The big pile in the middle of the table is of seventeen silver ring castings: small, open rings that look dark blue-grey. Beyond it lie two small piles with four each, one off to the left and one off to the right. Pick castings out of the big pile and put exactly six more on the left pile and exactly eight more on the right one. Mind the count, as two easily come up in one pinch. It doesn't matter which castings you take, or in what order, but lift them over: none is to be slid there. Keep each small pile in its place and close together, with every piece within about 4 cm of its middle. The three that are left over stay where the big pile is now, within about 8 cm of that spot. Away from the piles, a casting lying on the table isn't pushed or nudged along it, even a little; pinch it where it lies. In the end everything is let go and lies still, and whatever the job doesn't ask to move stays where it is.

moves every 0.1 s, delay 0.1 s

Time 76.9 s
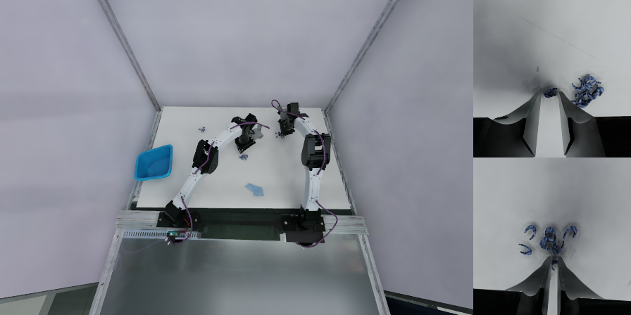C561 R573737422487588545596500527010 L509736393518598510548500412027

L499501498
hold
hold
hold
R499499500500500500514 L499501499500500500473
R499499500500500500509 L499501499500500500473
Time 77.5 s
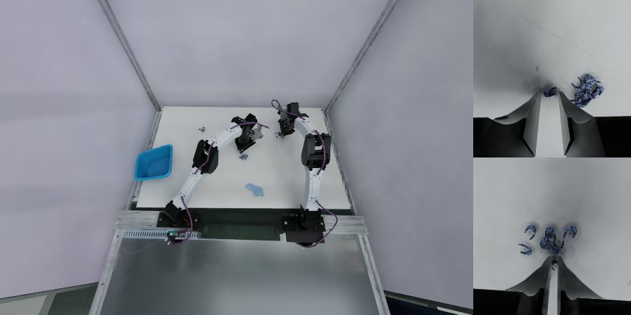C561 R573737422487588545596500527010 L509736393517598509548499412017

R499499500500500500508 L499501501501500500483
L499501501501500500486
L499501501501500500486
L499501501501500500486
L500496502502500499490
L501491503
R500494501501500500500 L502481504504500497490
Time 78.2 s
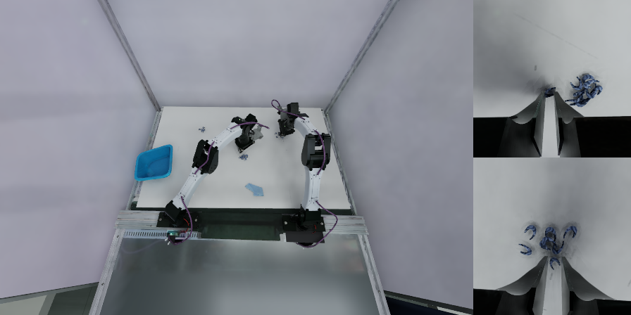C561 R573737422488588545596500527019 L509736392517598509548499412015

R500489502502500500500 L503471506506500496490
R500479503504500500500 L504460507508500494490
R500469505506500500500 L504449508510500493490
R500458506509500501500 L490441515512493491490
R500448507511500501500 L476436522513487490490
R489448501511500501515 L453442533514479489490
R477454493509500500515 L436450546516472487490
